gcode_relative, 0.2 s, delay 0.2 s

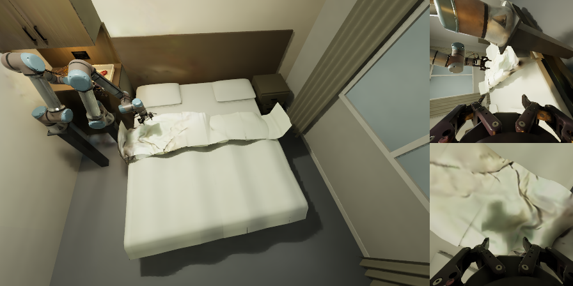R -62 -582 307, 9 0 -100, -46 89 -5, 83. L 295 -223 423, -42 -78 -45, 23 39 -89, 87. Camera -1232 -929 1695, 49 -16 -86, -24 -97 5

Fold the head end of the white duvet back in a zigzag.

T1 G91 G1 X-0.1 Y0.1 Z9.3 A0.0 B0.0 C0.0 S87.0
T2 G91 G1 X0.0 Y0.0 Z0.0 A0.0 B0.0 C0.0 S87.5
